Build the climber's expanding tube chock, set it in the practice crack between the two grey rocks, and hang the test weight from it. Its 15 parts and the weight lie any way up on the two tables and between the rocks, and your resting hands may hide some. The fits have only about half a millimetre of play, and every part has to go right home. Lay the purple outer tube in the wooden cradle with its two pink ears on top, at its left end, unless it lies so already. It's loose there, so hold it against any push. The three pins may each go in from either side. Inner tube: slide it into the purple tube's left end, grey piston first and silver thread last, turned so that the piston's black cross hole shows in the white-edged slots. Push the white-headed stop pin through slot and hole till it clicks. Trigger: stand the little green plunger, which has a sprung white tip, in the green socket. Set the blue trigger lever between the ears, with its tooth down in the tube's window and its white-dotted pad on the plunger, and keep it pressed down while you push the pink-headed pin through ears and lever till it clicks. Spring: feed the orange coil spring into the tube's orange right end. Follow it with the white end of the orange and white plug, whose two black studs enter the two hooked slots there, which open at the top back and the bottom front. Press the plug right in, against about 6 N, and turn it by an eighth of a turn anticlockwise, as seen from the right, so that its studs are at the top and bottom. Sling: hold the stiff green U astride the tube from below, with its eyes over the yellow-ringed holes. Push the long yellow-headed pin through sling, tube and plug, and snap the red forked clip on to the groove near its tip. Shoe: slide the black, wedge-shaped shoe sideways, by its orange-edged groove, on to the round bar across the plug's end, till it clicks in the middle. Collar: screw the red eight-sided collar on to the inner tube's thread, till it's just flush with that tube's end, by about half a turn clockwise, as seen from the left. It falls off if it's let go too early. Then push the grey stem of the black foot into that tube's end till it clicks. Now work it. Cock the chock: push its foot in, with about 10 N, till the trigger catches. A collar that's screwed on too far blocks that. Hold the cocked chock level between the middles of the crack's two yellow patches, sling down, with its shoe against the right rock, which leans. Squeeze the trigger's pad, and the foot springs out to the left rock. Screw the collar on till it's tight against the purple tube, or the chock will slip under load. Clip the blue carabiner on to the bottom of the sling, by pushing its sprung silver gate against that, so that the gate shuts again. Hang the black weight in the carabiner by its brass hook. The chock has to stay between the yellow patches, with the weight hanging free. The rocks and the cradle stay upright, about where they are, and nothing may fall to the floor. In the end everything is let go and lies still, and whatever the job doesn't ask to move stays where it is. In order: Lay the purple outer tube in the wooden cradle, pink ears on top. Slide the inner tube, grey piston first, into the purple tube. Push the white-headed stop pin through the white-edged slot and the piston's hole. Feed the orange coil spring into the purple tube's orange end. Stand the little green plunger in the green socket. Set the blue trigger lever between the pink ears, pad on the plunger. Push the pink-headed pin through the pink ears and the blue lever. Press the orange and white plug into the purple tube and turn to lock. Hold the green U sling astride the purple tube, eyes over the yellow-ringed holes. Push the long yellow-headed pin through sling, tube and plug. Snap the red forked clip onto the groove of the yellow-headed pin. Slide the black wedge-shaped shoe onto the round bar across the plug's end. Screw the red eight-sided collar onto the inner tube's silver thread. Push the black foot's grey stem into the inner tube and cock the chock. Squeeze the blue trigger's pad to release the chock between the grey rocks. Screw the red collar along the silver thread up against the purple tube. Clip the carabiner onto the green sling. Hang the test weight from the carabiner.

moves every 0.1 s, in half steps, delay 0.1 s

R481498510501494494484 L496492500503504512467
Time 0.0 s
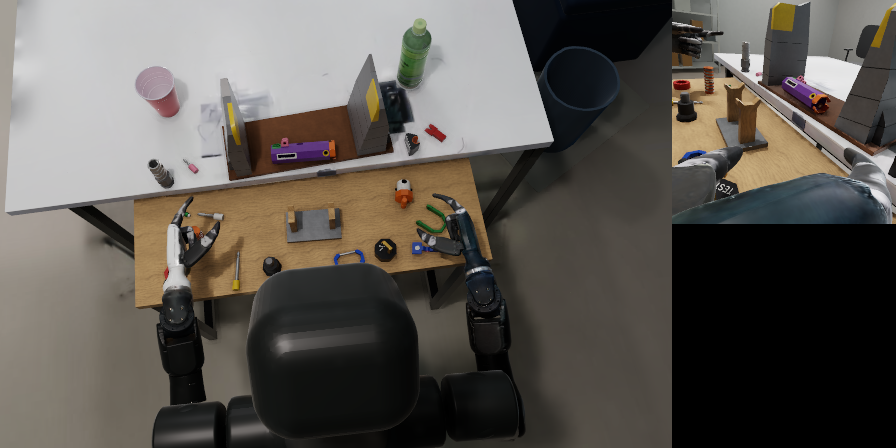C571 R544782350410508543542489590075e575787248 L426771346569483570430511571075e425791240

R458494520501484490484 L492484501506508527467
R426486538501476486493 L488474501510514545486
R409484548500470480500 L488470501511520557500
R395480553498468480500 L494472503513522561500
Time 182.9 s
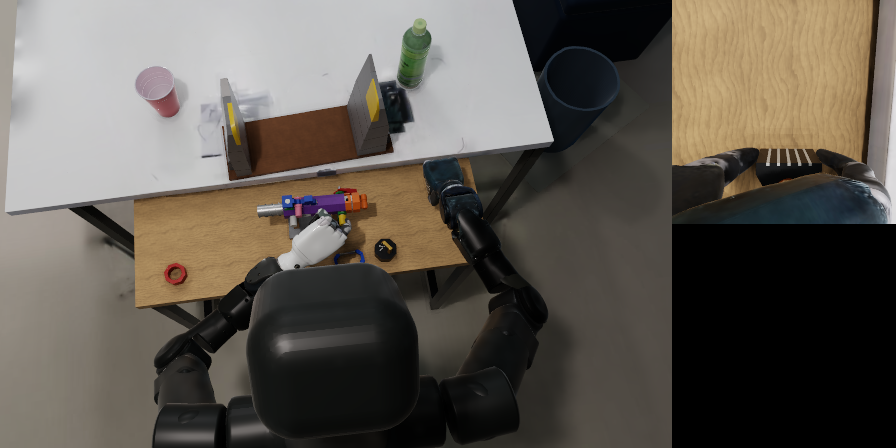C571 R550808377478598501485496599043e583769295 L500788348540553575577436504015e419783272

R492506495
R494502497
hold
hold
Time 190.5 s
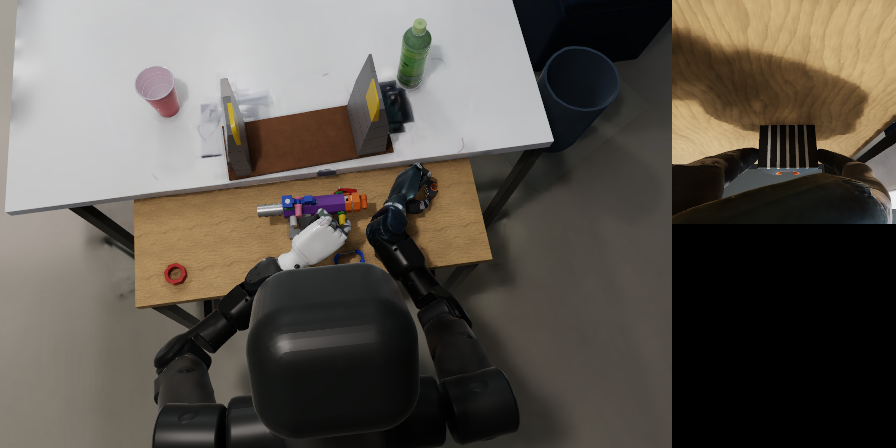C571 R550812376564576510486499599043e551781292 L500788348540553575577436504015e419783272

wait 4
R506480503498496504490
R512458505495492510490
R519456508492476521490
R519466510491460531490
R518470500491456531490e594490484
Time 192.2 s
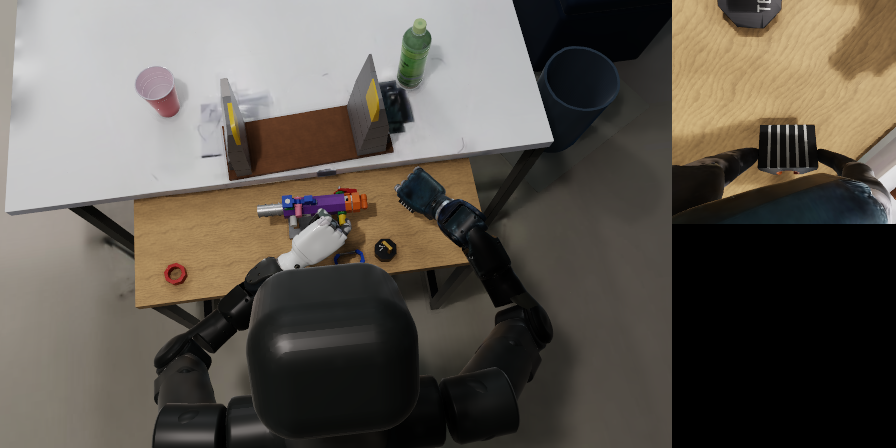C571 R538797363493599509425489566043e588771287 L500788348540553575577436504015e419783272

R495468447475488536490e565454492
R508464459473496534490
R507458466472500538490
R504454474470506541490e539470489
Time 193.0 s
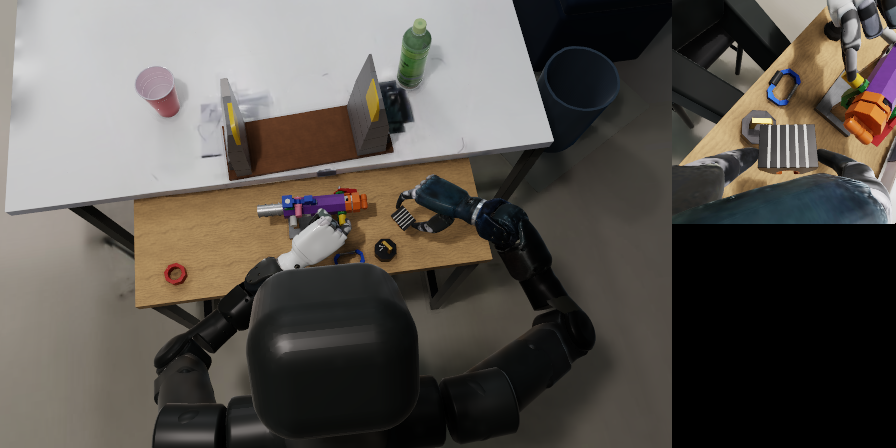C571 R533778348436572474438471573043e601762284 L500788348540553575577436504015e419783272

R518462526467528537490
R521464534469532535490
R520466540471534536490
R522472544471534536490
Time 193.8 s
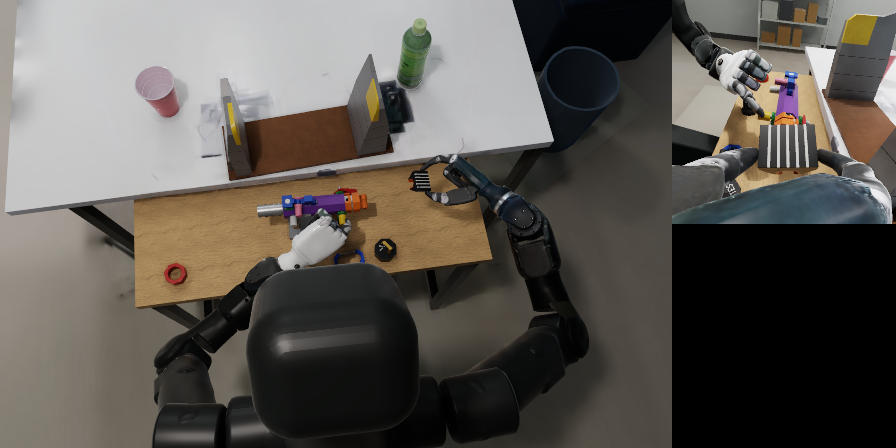C571 R543765364402520492491492599043e599765282 L500788348540553575577436504015e419783272

R527496553469534531490
R528500551469536531490
R530502551469536529490e531462513
R528514545465534527490
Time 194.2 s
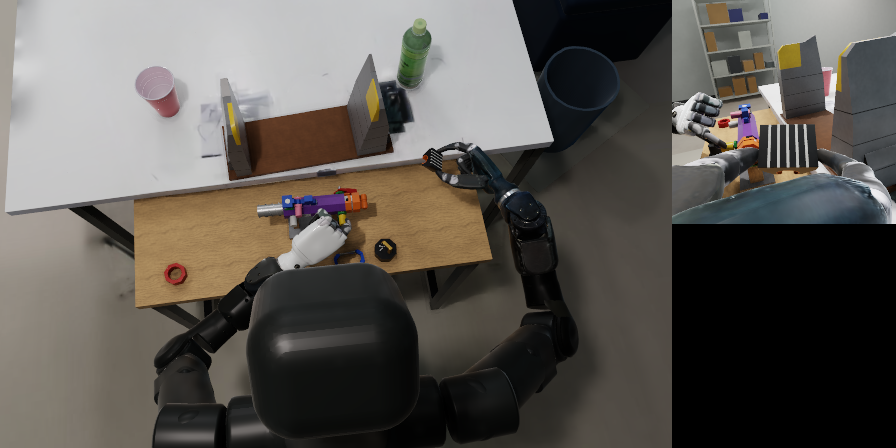C571 R549765374401497516516516597043e597766284 L500788348540553575577436504015e419783272

R538522544464534519490
R532518541464534521490
R517524534462530523490e518460528
R497532528460526524490
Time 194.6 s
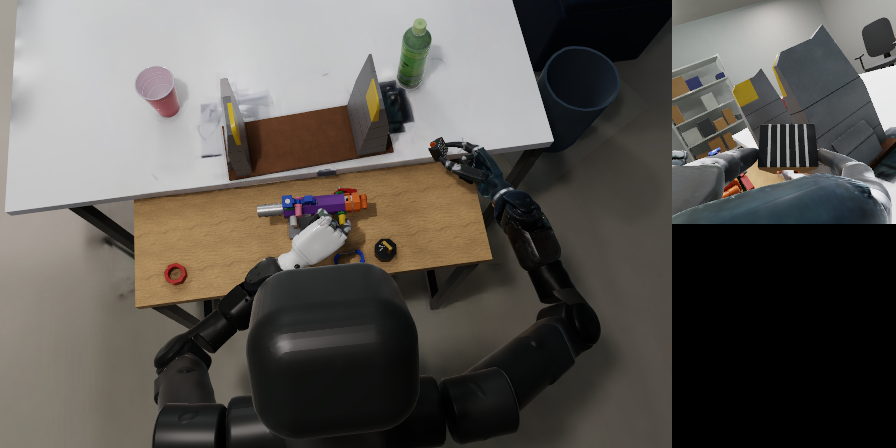C571 R553771382410486542532547583043e603758287 L500788348540553575577436504015e419783272

R488532525462524525490
R468530515459520526490
R453536506457518528490
R442530501459512526490
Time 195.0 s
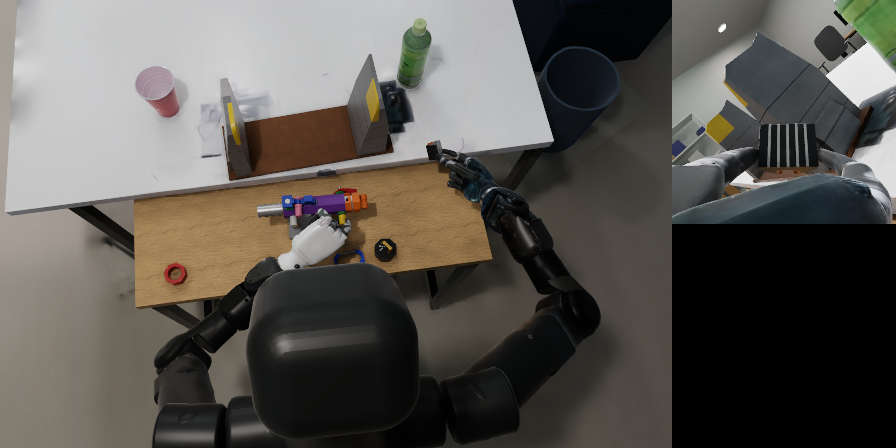C571 R552779385423486562533575557043e602756292 L500788348540553575577436504015e419783272

R432528494459510526490e471500534
R421522487462504525490
R417516482464502521490
R410510476464498521490
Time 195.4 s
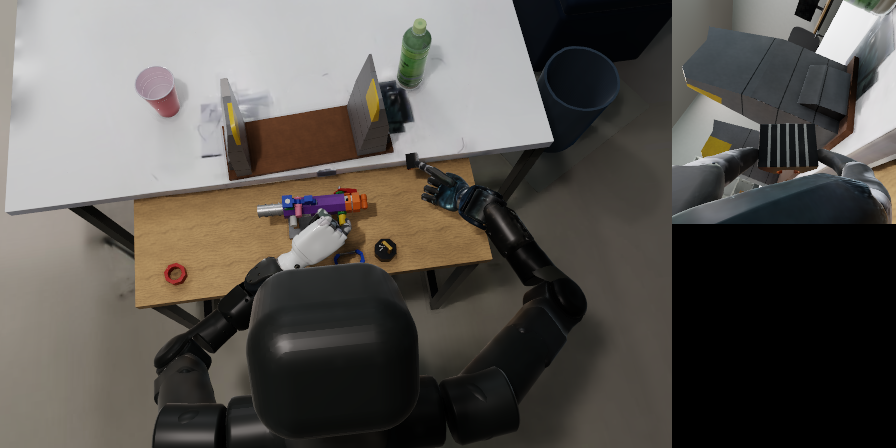C571 R540787382430494571521593529043e597757297 L500788348540553575577436504015e419783272

R404508469464496523490e472488538
R403502465466494521490e478480538
R413494466471492513490
R434486478483494509490
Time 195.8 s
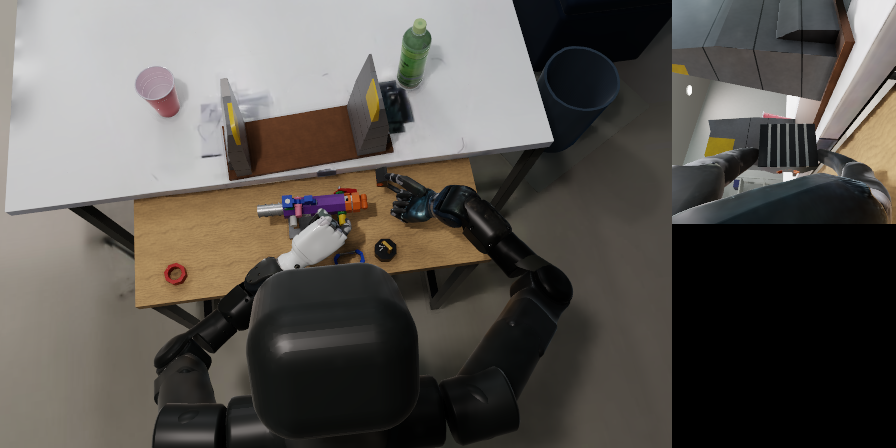C571 R523791374429504570507600502043e591757302 L500788348540553575577436504015e419783272

R443490481491494507490
R467498489496496504490e497484516
R484498495e505480514
R500490504
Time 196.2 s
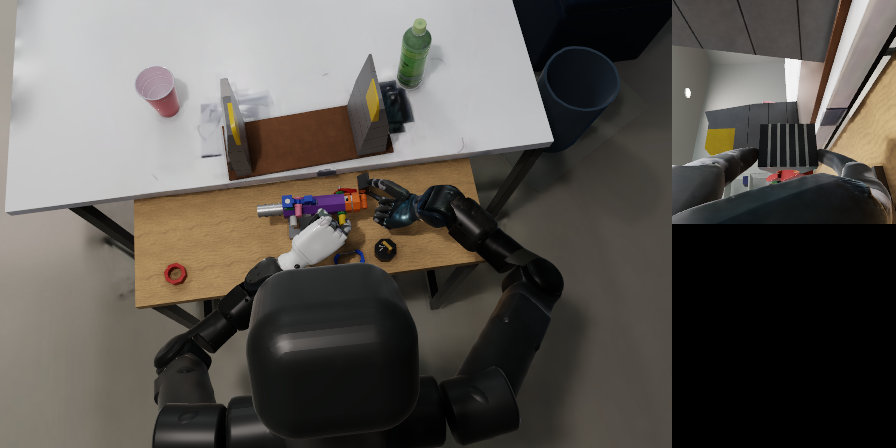C571 R514791370427506568503600494043e588756305 L500788348540553575577436504015e419783272

R503488508
R500494504
R500494502
R500496502
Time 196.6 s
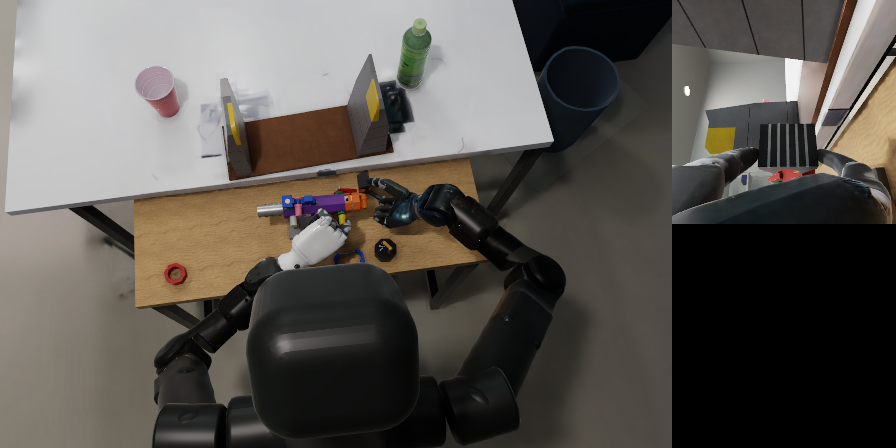C571 R514790371426506567504600495043e589755306 L500788348540553575577436504015e419783272

hold
hold
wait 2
R503498494500502496490
R507498491503504492490
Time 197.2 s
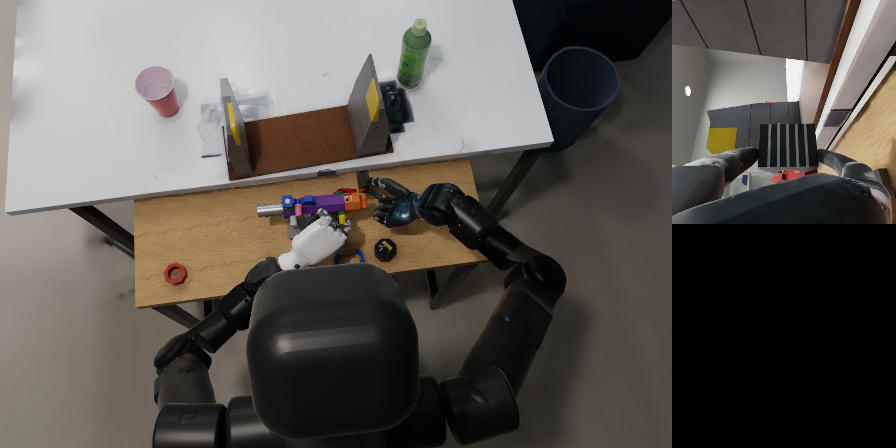C571 R514789371427506568503600495043e589754306 L500788348540553575577436504015e419783272

R505498490503502494490
R505502490e517472508
R505502488e521468510
R508494497
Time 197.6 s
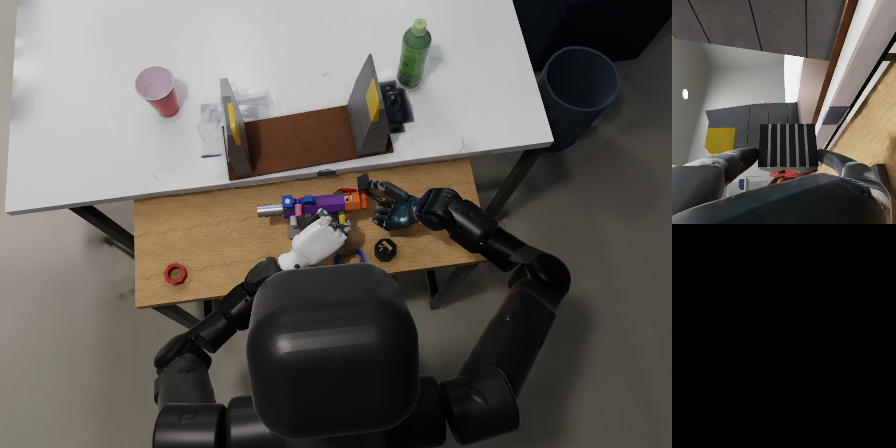C571 R514790369428507569505600495043e590753307 L500788348540553575577436504015e419783272

R506490505
hold
hold
hold
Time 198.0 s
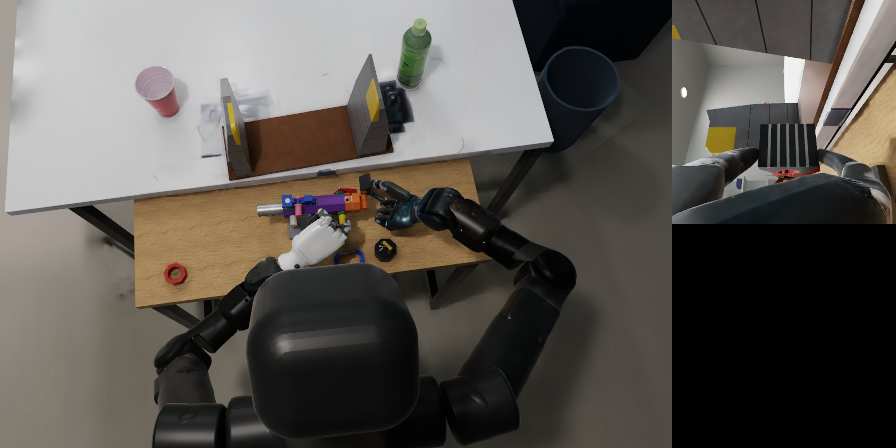C571 R515788369428507569506600497043e592750307 L500788348540553575577436504015e419783272

hold
R501502494
R503504488
R503504488
R505506490
R503504490e508486503
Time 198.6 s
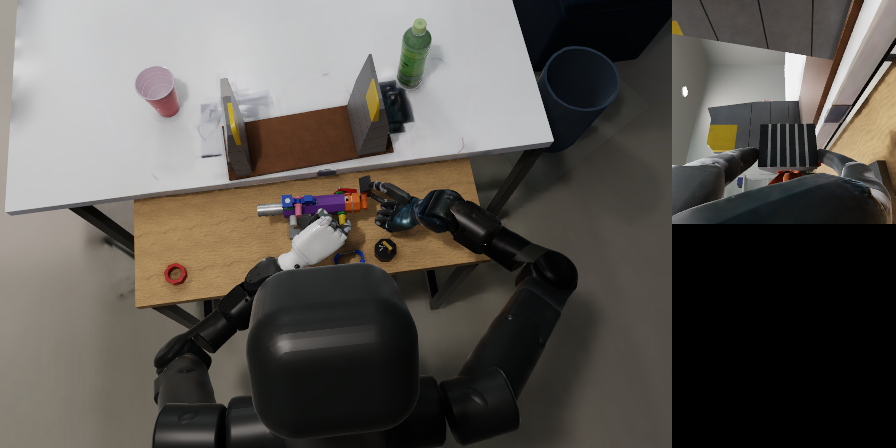C571 R515788368428507569506600497043e593750307 L500788348540553575577436504015e419783272

R503504490e510486503
R503498492
R503498492
R501500488
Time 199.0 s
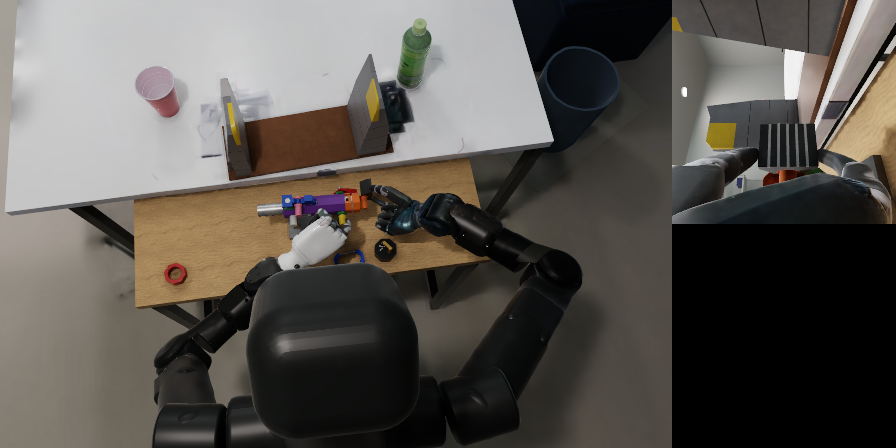C571 R515789366428507569506600497043e594749307 L500788348540553575577436504015e419783272

R501500486
R501502490
R501502494
hold
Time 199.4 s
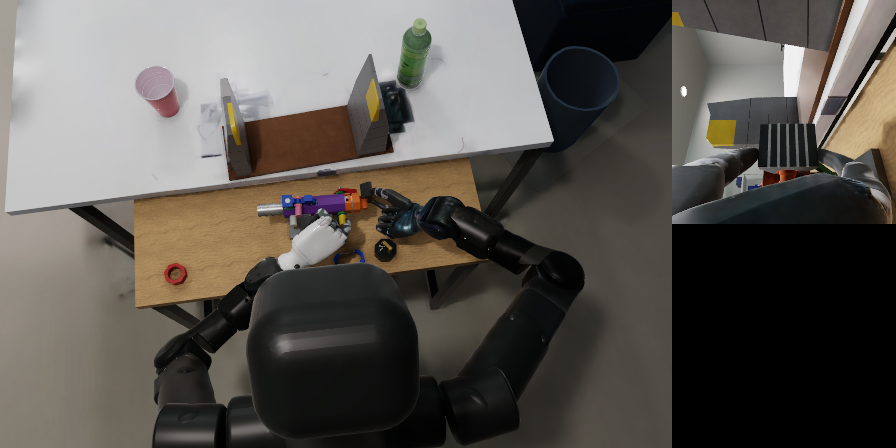C571 R516788365428507569506600496043e595748306 L500788348540553575577436504015e419783272

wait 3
R501500492496500500490 L504502500
R499498484492500499490 L508502501
R500498482502500500490 L504500504
R500500482512500501490 L501498506
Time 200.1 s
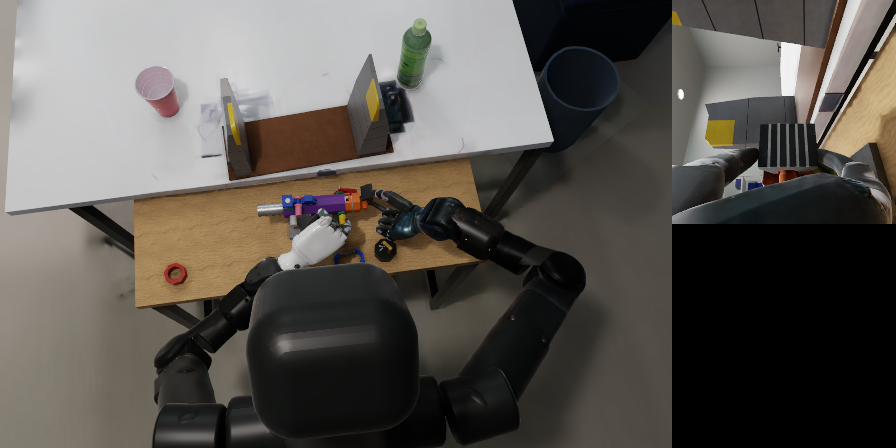C571 R516788363429508570507600495043e596748305 L500788348540553575577436504015e419783272

R499502484508500503490 L499500506
R498502482496498502490e508490501 L499502506
R498500482492496499490e507482507 L499502506
R498500480494496497490 L499502506
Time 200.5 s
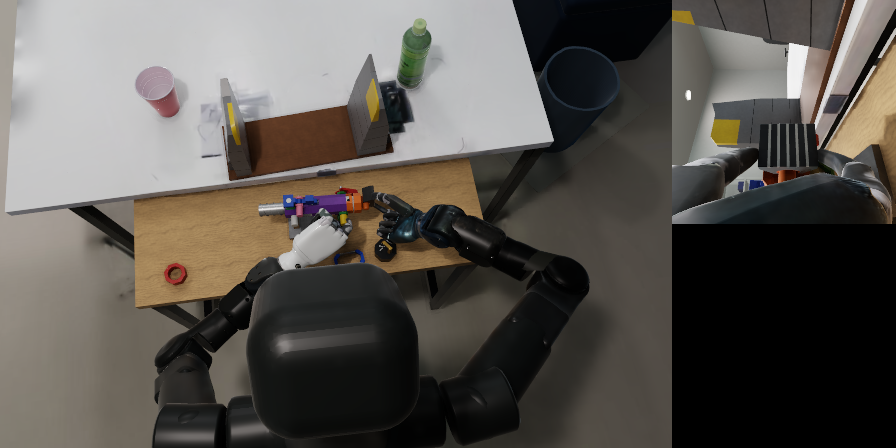C571 R517788362430506571506600498043e597749304 L500788348540553574577436504015e420783272

R499500484 L498502504
R499502490
R499500494
R498500496
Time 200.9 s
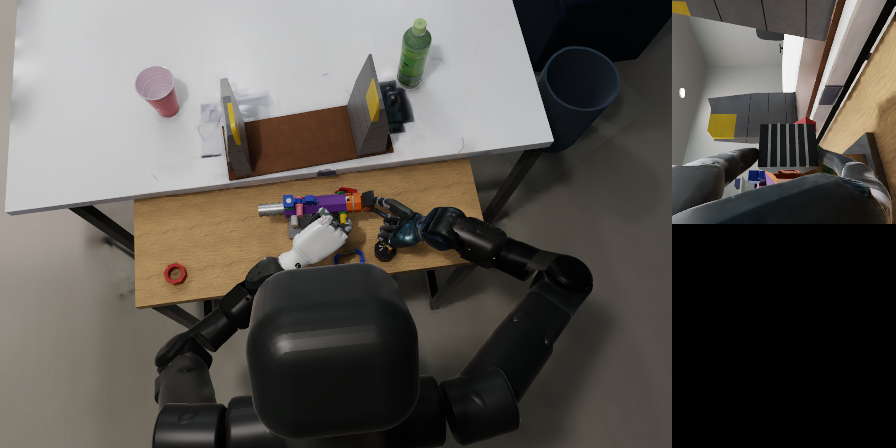C571 R517788359429508570507600496043e598748304 L500788348540553574577436504015e420783273

R496500498
hold
hold
hold
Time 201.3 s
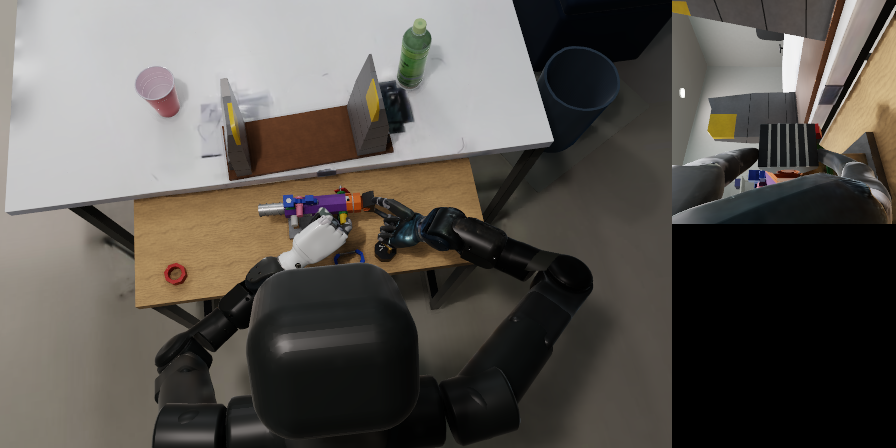C571 R517788359429508570507600496043e598748304 L500788349540553574577436504015e420783273

hold
hold
hold
hold
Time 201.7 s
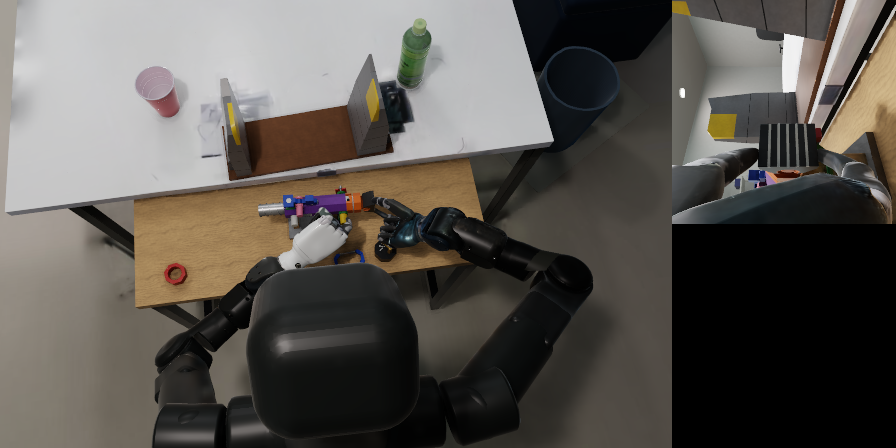C571 R517788359429508570507600496043e598748304 L500788349540553574577436504015e420783273

hold
hold
hold
R498500500500500502522 L498504498500500500521
R496498502500500502522 L498506496498500502521
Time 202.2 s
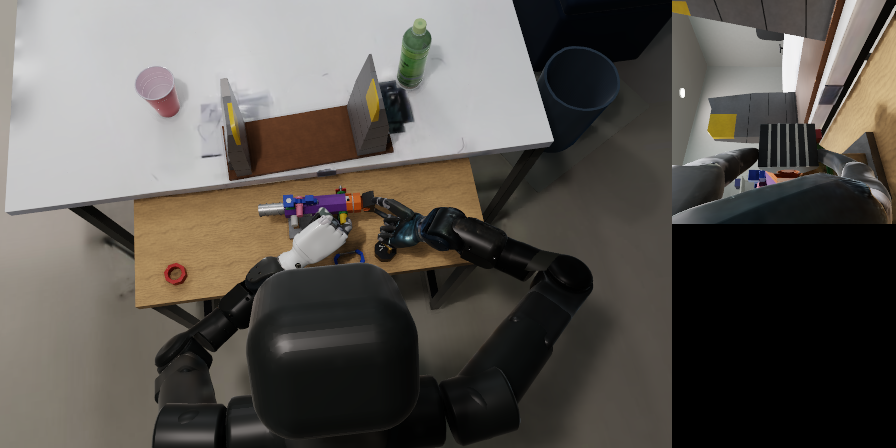C571 R517788359429508570507600496043e598748304 L500788349540553574577436504015e420783273

R496498500500500502515 L496506498498500502512
R496502500500500500506 L498502496500500500505
L500500496
L503500494
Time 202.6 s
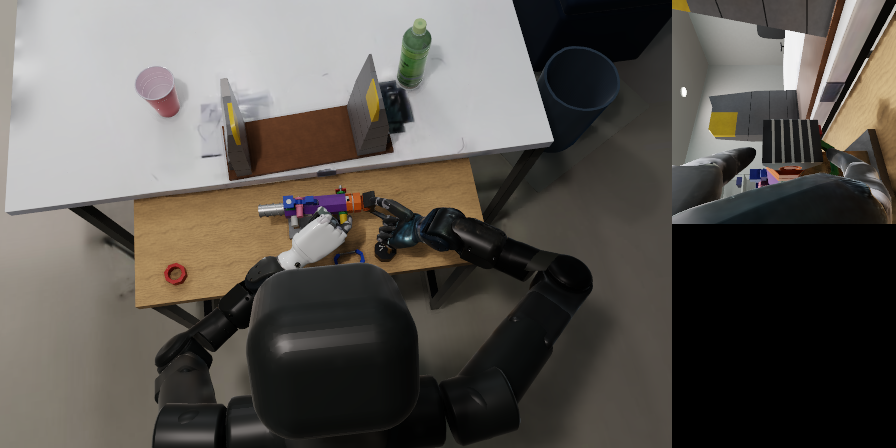C571 R516788359428507569506600496054e598748304 L500788349539554575577437505026e420783273

L503500494
L503500494
L503500494
L502502496
L502502496
hold
R530494497504500500500 L487482487500502502540
R559488493506498499500 L474464478500500504540
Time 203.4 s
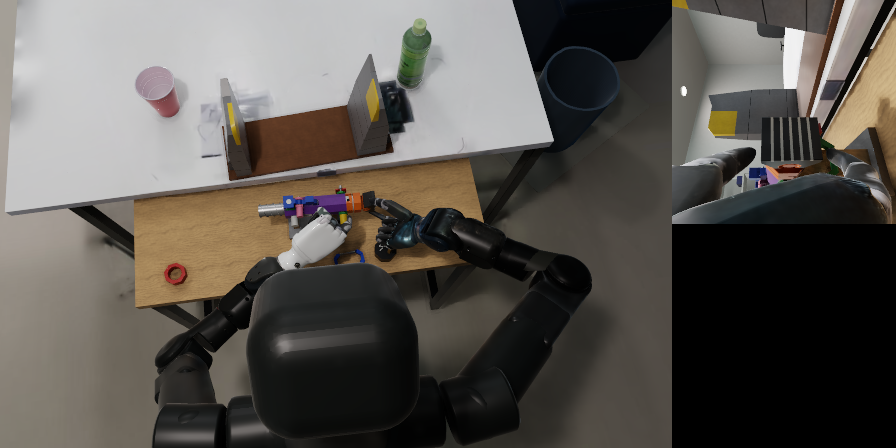C571 R515788358428507569506600496054e598747303 L499788349539554575577437505036e418782272

R570482502527494488500 L436464474497500510520
R563476514550490482500 L406472473495498516506
R539474508556484483500 L386488478492496521500
R528476501554482481500 L388500478490498523500
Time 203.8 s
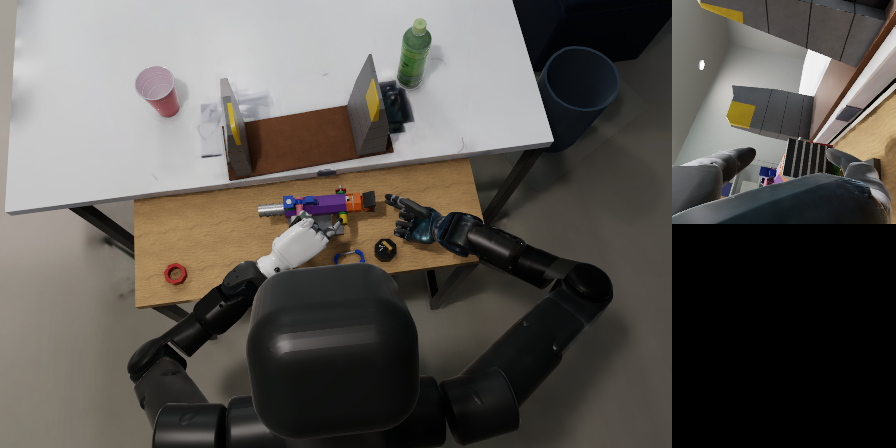C571 R525782361423494564512596524055e605744299 L487782343535559573582443507063e406777269

R514474495552480481500 L390510476490498525500
R505470492552480483500 L390514476490498525500
R495470489552480483500 L392518474488498525500
R489470485552480481500 L392522472488496523500
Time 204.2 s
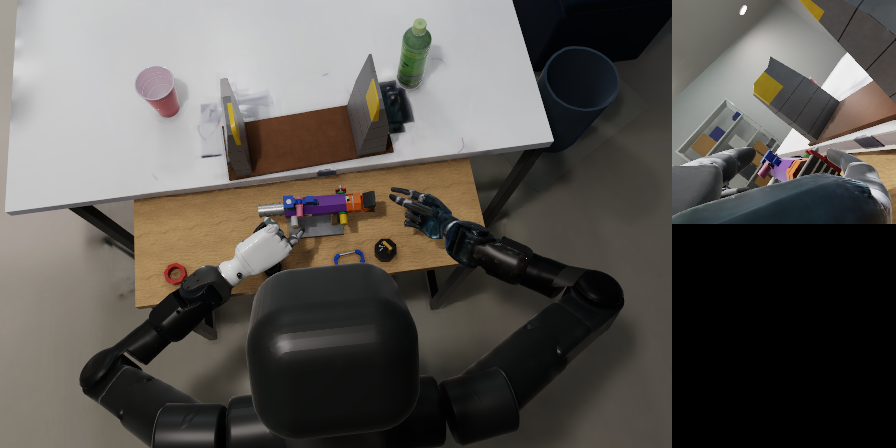C571 R526775360413483546518576562055e608743295 L466784339524570568590457512063e389767263

R480472480552478483500 L392524474488494523500
R472472477552478485500 L390530474486494523500e438424470
R468474475552480483500 L390530474486494521500e444422473
R466474475552482483500 L388534474486494523500
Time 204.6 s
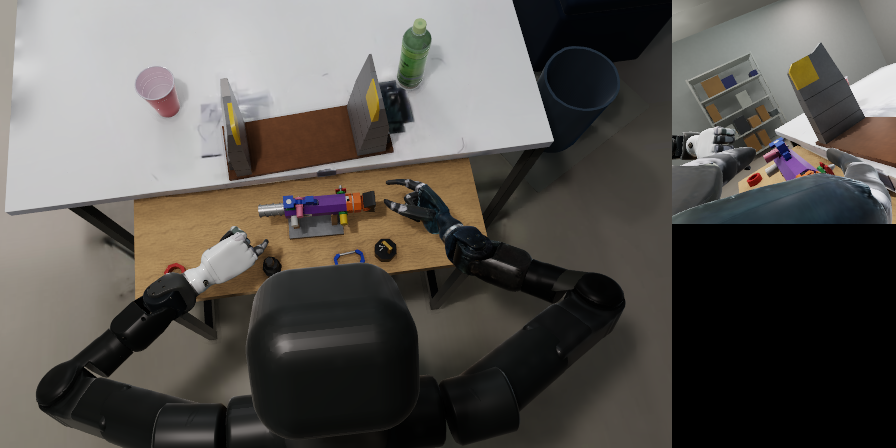C571 R522768357405482525515542589055e608743294 L446789333511578562594472518064e377755256

R462476472552484483500 L390534476488492521500
R460480472552486481500 L390536474488490521500
R456484472550488480500 L390538472488490519500
R454488474550488478500 L390538472490492519500
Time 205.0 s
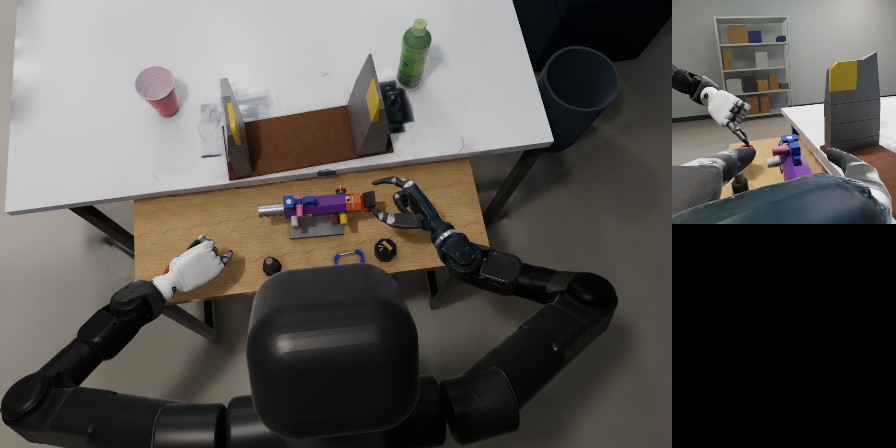C571 R515763352401491508507502600055e606746295 L426795329498583556596486524064e370743250

R452492476550492478500 L394544470490494519500
R454494480550496476500 L398550469488494519500e487468485
R463500485536498481500 L426550477491496513500e494486495
R475502492525500486500 L451546490495498510500
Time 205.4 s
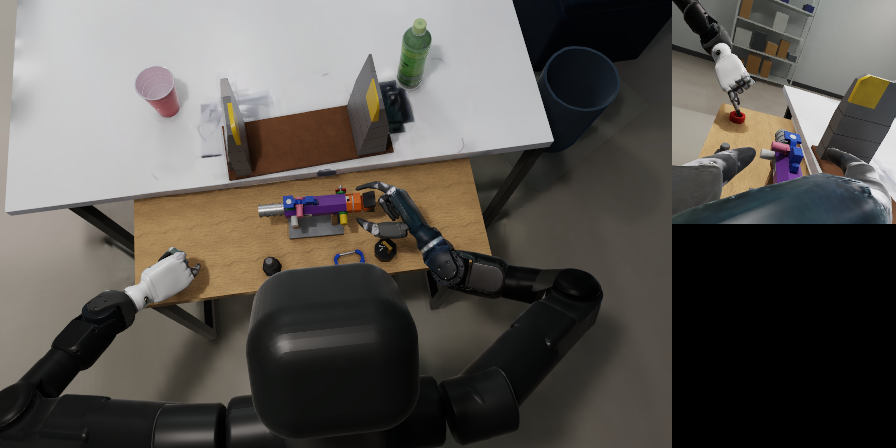C571 R506762347400507502500466594055e602749298 L407803324486585550596500528064e368738246

R486500497513500493500 L480526500
R494500499 L498510500
L502502500
hold
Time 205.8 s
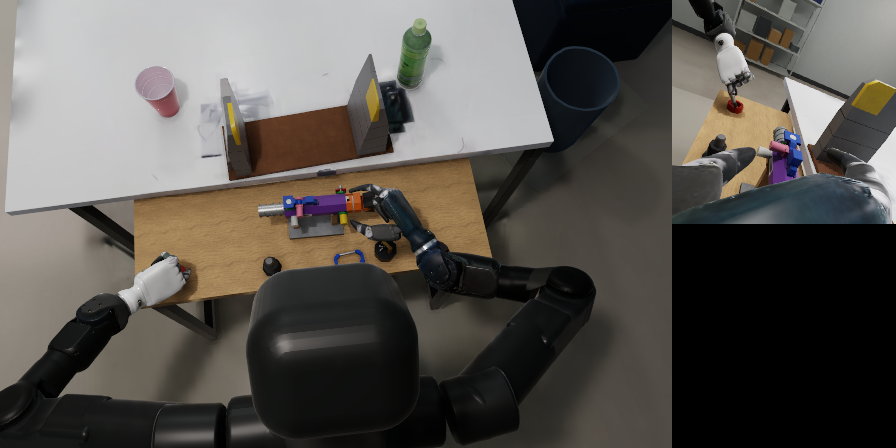C571 R504762346401511503498458591055e600751299 L402808323483586549596503529064e368738246

hold
R496500500e498502500
R490498495504498500500e494508499
R481496490508494501500e488516497
R471496485512492499500e482526494
R464496481516492499500e477536492
R458498476518490500500e471544487
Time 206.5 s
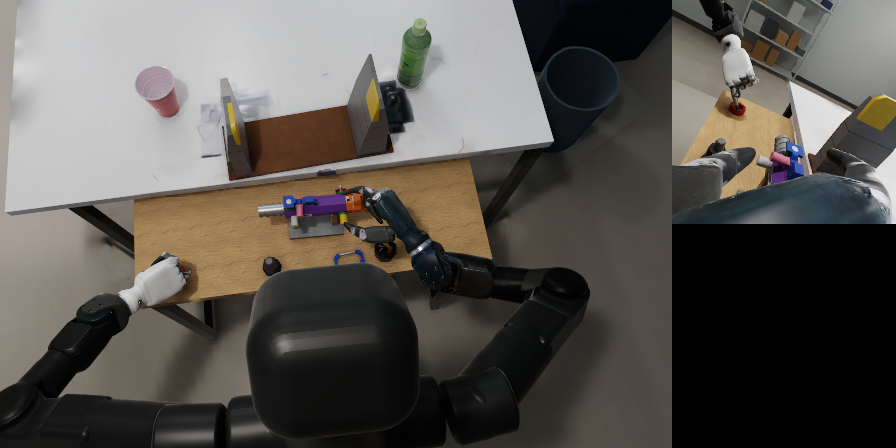C571 R500761344401512499494451587055e598754299 L402808323483586549596503529064e368738246

R452500476520490498500e463550485
R450502477520494498500e458556480
R450504477522498498500e452560476
R452506480522500496500e449562469
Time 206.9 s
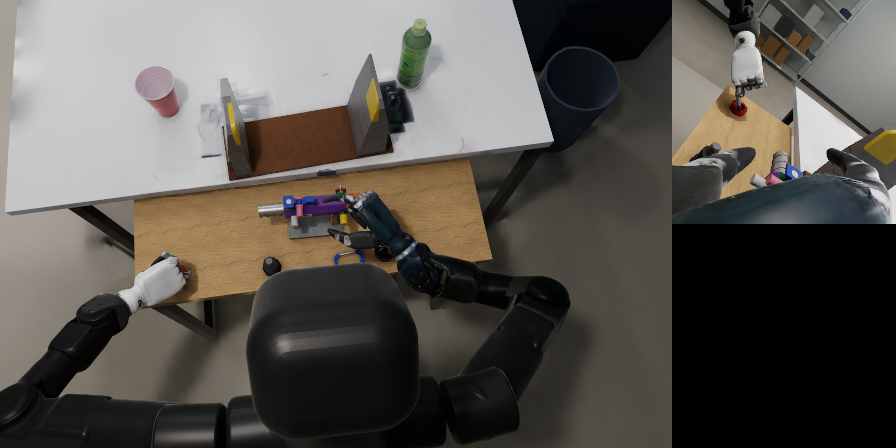C571 R491759340401516496487436576055e591762296 L402808323483586549596503529064e368738246

R453508486523504494500e443564465
R456512494521510492500e440564458
R460516500519514492500e434562454
R467518509517518491500e432560450
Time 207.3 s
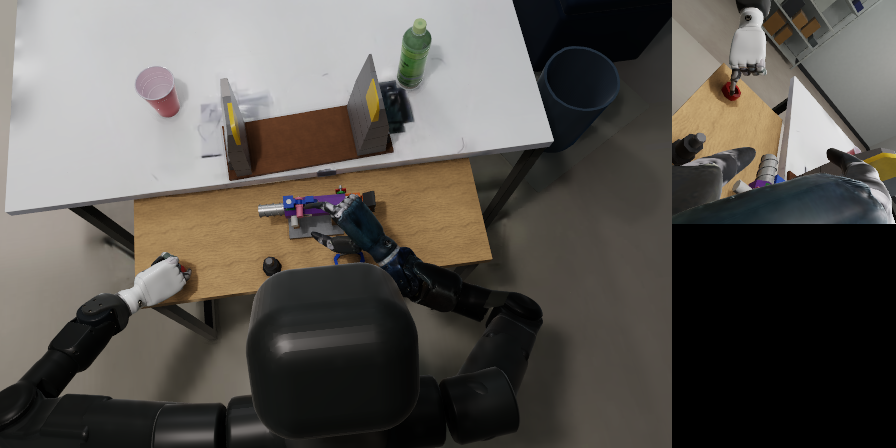C571 R482760338403524504484423562055e581773290 L402808323483586549596503529064e368738246

R474522516513524489500e431554446
R484526523509528487500e429550443
R491530527505530486500e427544441
R501534532499534486500e427540441
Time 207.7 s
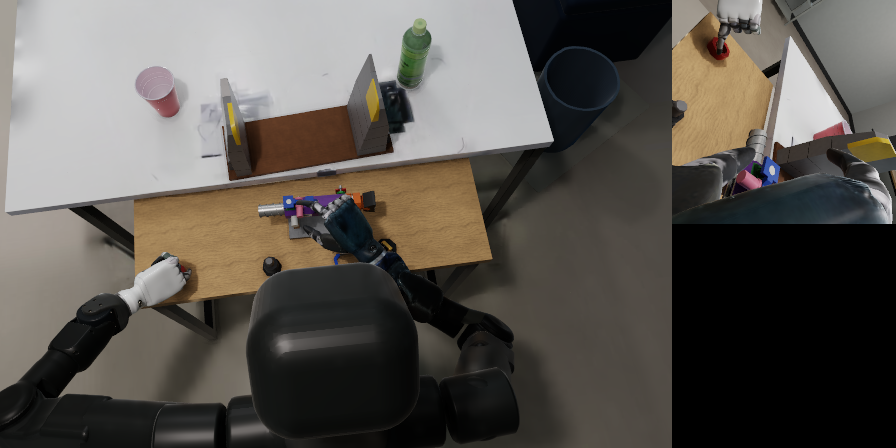C571 R479764343409533524484417553055e569783281 L402808323483586549596503529064e368738246

R507540531495536486500e429534441
R516542528493534485500e431528442
R522544526491534485500e435522444
R528546523489534487500e438516448
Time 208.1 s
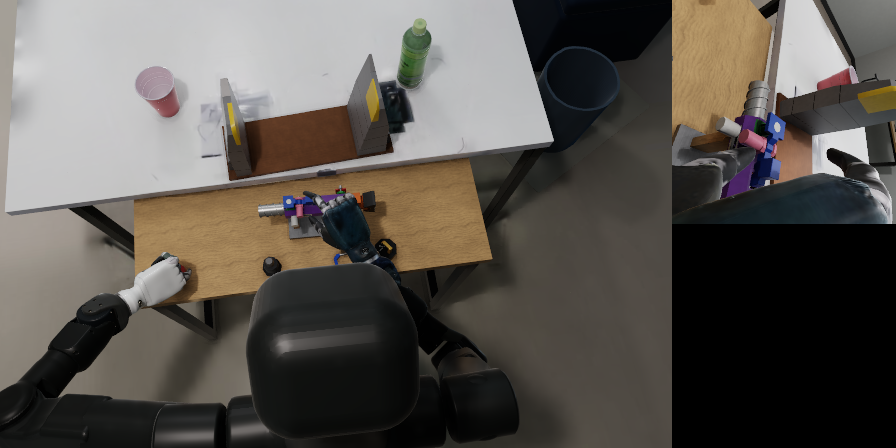C571 R482771350422544545486418556055e556788272 L402808323483586549596503529064e368738246

R529546517487532489500e444512453
R529544513487528491500e450508457
R527540509487524491500e457506464
R524536504489520493500e464502471
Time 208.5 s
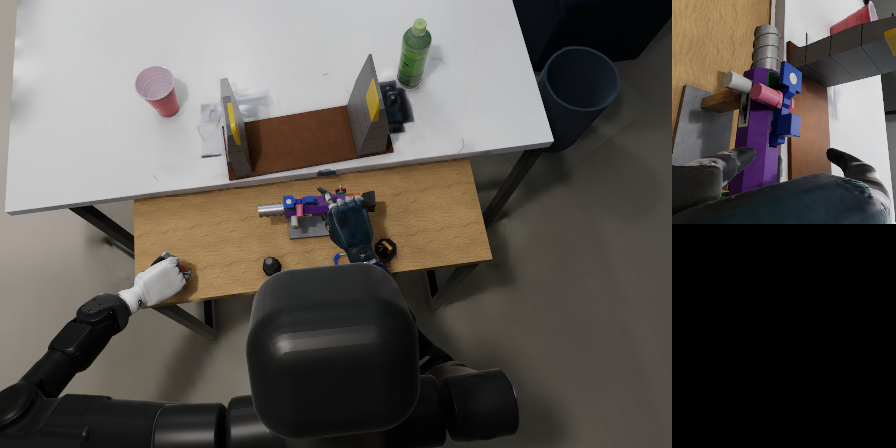C571 R488778355438554557490423563055e547791264 L402808323483586549596503529064e368738246

R518526502490514495500e474502478
R512518501492510497500e483500486
R506510501496504500500e493500493
R502506498
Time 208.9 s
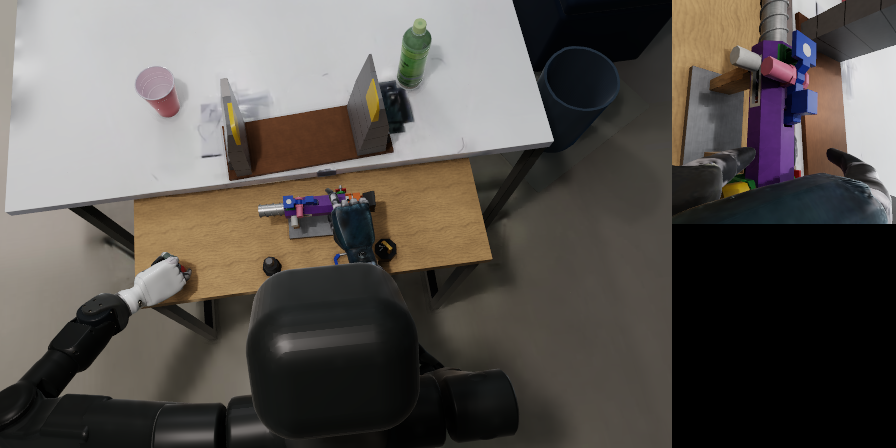C571 R491782355445559559493426567055e543791260 L402808323483586549596503529064e368738246

R504506500
R502504500
R502504500
hold
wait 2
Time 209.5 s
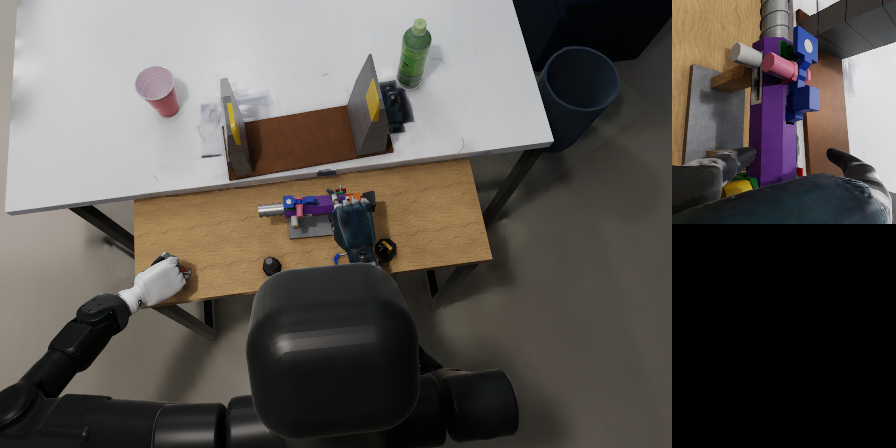C571 R492783355445559559494427568055e542791260 L402808323483586549596503529064e368738246

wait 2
R496508504500500502505 L502510504
R489516507500500502505 L501520510
R489512505e469498487 L503516506
R491510505e465498485 L503514506
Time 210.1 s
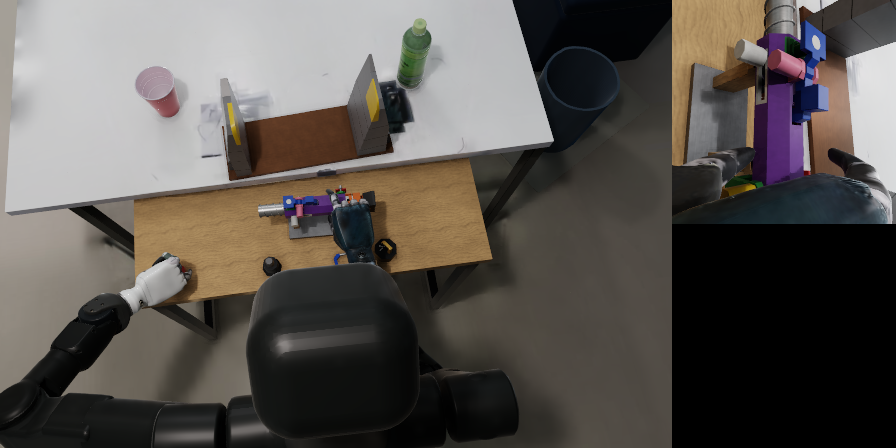C571 R491785356446560559494427568056e541791260 L402810324482586548596503529064e368740247

R490512503 L501516506
R490514503 L501516506
R492512501 L504510504
R494512503 L502502504
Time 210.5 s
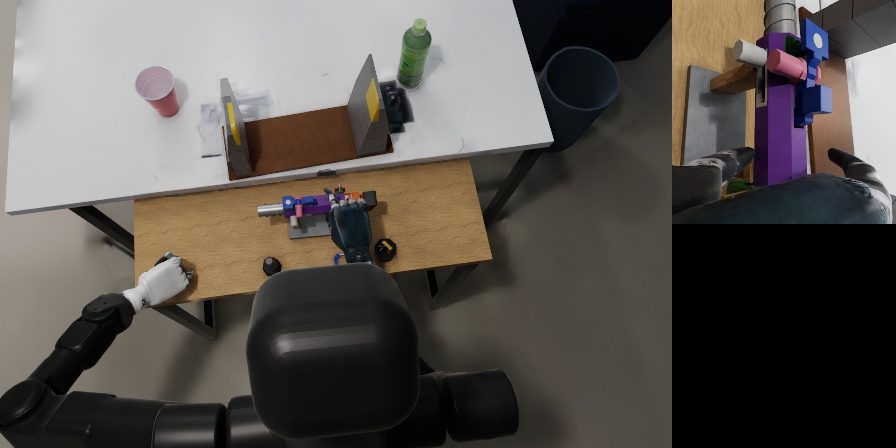C571 R490787357445559559495427568057e537791258 L402813324482586548596503529064e369742248

R493510505
R491510507e484498501
R493506507e484498501
R494500503
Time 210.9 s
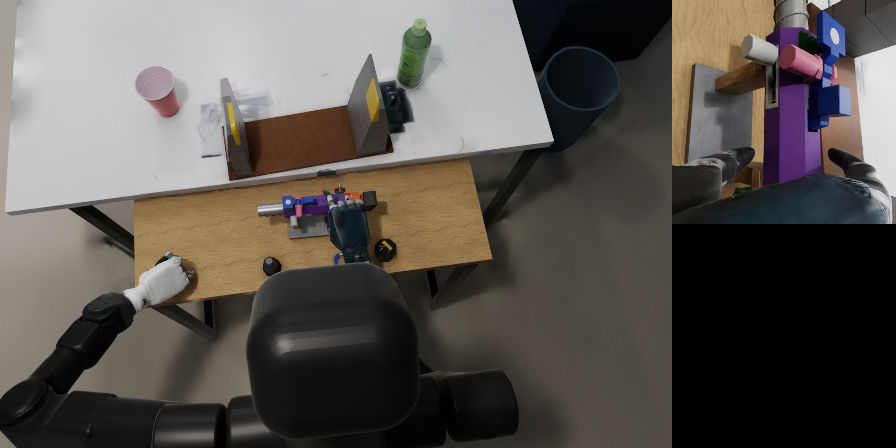C571 R489790358445560559494427568057e536791258 L402813325483586548596503529064e370743248

R496498502
R498496502
hold
R500496502
R500496502
hold
R500498502500500500460 L500500500500500498460
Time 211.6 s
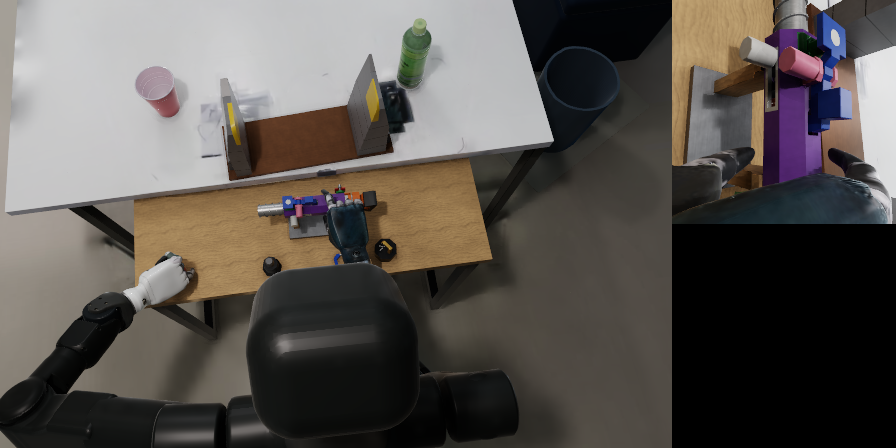C571 R489790358445560559494427568057e535790258 L402813325483586549596503529064e370743248

R500498500500500500460 L500500500500500498460
R500500500500500500463 L500500500500500500460
R500502500500500500464 L500500500500500500460
R500502500500500500464 L500500500500500500460
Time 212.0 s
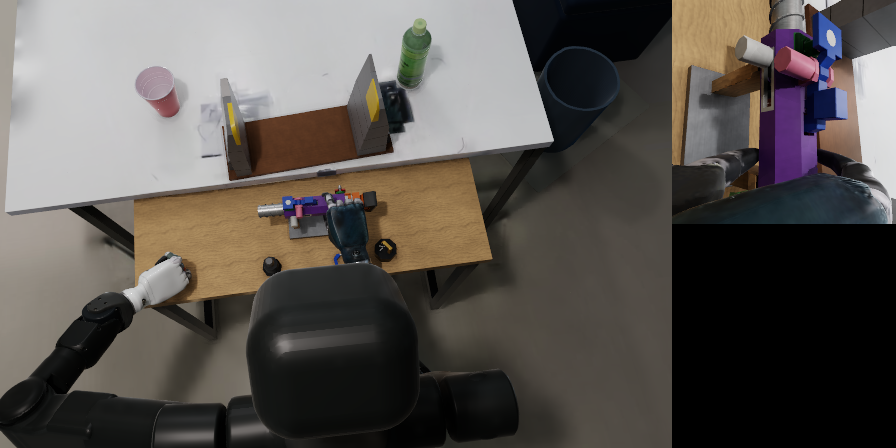C571 R489790358445559559494427568040e535790259 L402813325483586549596503528046e369742248

R500502498500500500464 L500500500500500500460
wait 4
L500474504500498500490
L497448508498494498490
L501440536495480489490
L504442563493466485490
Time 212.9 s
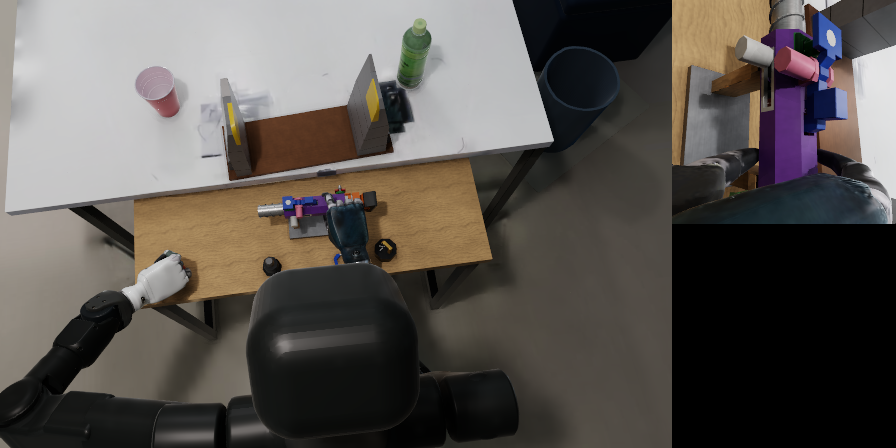C571 R489790358445559559494427568040e535790259 L403809325483588545594501533046e369740249

L514450570492462481490
L520458566488462477490
L517466556480460476490e507492553
L517470552476460476490e507484559
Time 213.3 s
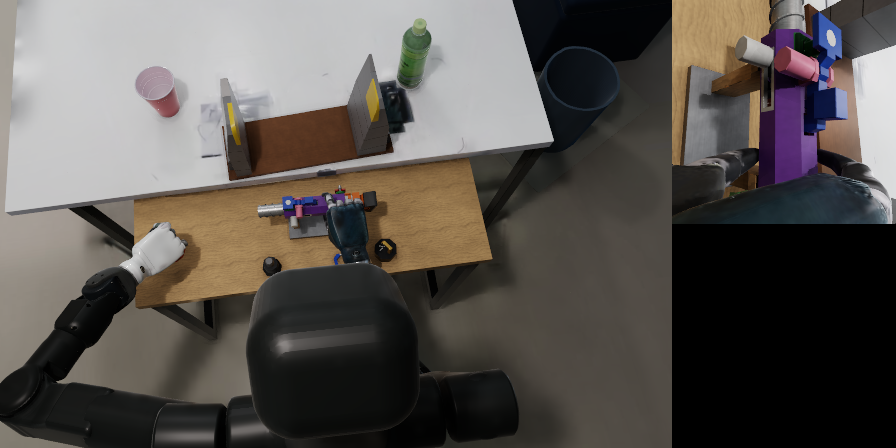C571 R489790358445559559494427568040e535790258 L404801337485594530580493559046e370740255

L518476542472462479490
L521480536468462479490
L530486525464464479490
L530486523464464479490e517492556
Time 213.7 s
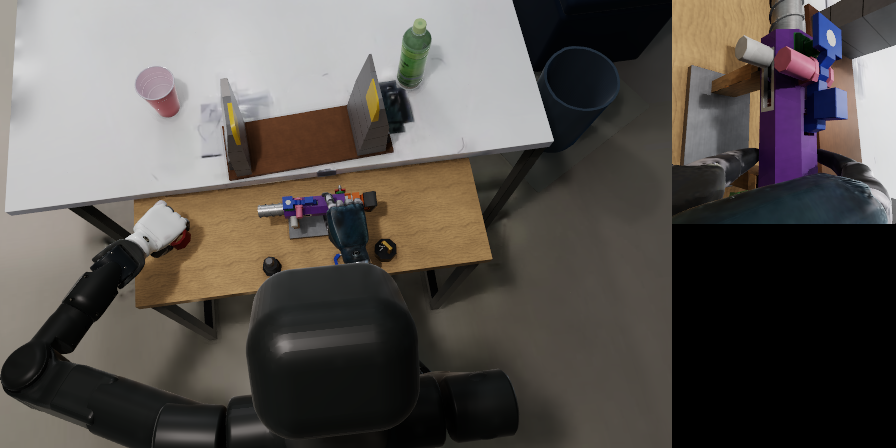C571 R489790358445559559494427568040e535790258 L407798343496600503558500581046e372739265

L533486517464464479490e517488556
L531488509462466480490
L536492501458468480490
L540494500458468480490
